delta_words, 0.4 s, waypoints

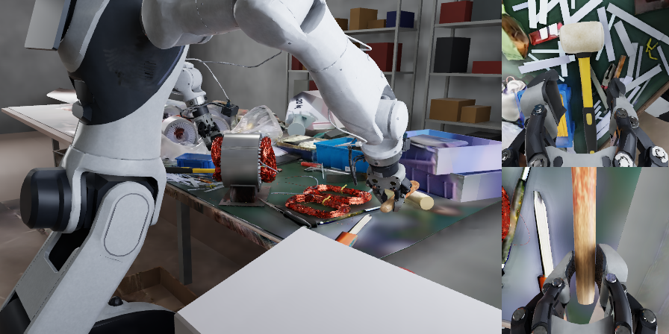R 323 313 927, 33 83 44, 82 -2 -57, 24. L -127 281 1454, 37 92 -9, -30 3 -95, 53. Camera 396, 0 24 97, 100 0 0

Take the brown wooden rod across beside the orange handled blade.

R right 3 down 13 near 9 cw 2 tipleft 1 close 24 L left 6 down 6 tipnear 1 ccw 2 tipleft 1 close 1
